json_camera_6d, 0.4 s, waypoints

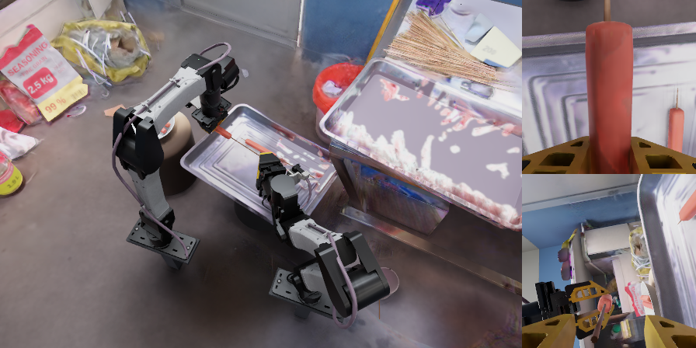R 6 -37 999, -29 -73 61, -12 66 74, 35. L -144 -146 1057, -7 41 91, 62 -70 36, 17. Camera 1208, 0 -56 -83
{"right": {"position": [0.006, -0.037, 0.999], "rotation": [0.949, -0.144, 0.281, -0.118, 0.665, 0.738], "gripper": 0.035}, "left": {"position": [-0.144, -0.146, 1.057], "rotation": [-0.784, -0.586, 0.207, 0.618, -0.698, 0.362], "gripper": 0.017}}

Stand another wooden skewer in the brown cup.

{"right": {"position": [0.006, -0.037, 0.998], "rotation": [0.949, -0.144, 0.281, -0.118, 0.663, 0.739], "gripper": 0.030}, "left": {"position": [-0.142, -0.136, 1.054], "rotation": [-0.784, -0.591, 0.193, 0.615, -0.692, 0.378], "gripper": 0.011}}
